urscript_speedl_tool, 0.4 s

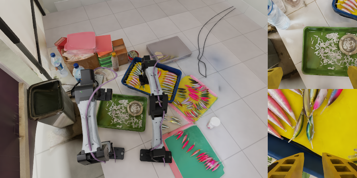R 94 865 540, -2 100 9, 99 1 15, 27. L -182 686 364, 1 89 45, 100 1 -5, 94. Camera 994, 1 87 50, 100 -1 0

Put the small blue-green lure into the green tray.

speedl(in_tool([0.000, 0.000, 0.005, 0.00, 0.00, 0.00]), a=5) # right
rq_move(183) # right
speedl(in_tool([0.000, 0.000, 0.000, 0.00, 0.00, 0.00]), a=5) # left
rq_move(0) # left
